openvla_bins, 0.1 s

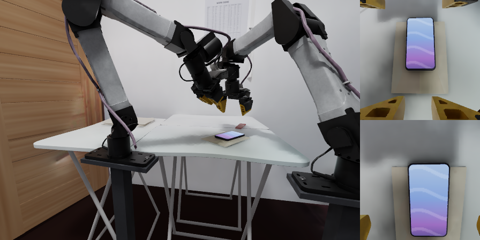R 233 -38 723, 14 93 34, 64 18 -75, 93. L 125 -68 611, 48 67 57, 64 18 -75, 21. Camera 221, 0 -98 -20

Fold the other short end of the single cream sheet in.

128 128 127 128 128 128 254 128 128 128 128 128 128 59
